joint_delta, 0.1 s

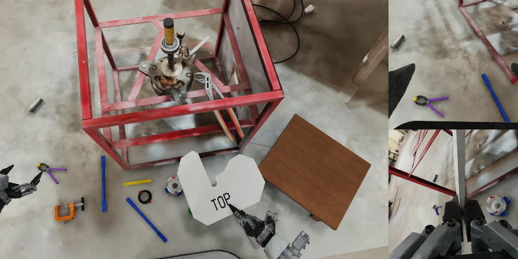R joints -158 47 55 134 79 7 -27, 198 -199 382, 76 54 -37, 8 -64 -76, 4. L joints 101 -45 -71 -105 -33 29 42, 420 469 367, 76 -28 -58, -34 -94 0, 101. Camera 170 -26 1297, 32 -9 -94, -14 -99 5

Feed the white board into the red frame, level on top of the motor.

R510513481498526479445496
